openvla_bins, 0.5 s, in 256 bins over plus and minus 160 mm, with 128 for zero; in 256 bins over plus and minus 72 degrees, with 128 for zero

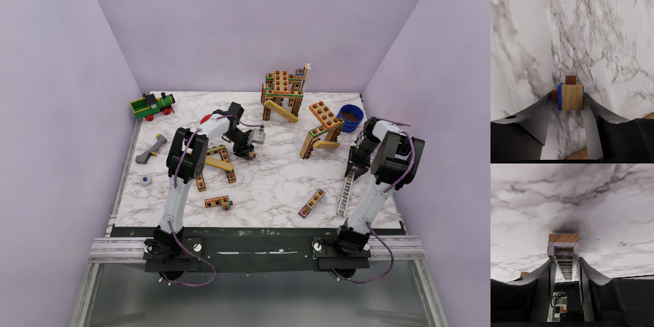R 446 47 1031, -10 62 78, 93 34 -16, 31. L 19 -46 1067, 67 48 57, -20 85 -48, 42. Camera 939, 2 -48 -87

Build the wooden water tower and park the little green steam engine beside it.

98 89 60 145 115 129 0 183 104 49 158 158 112 0
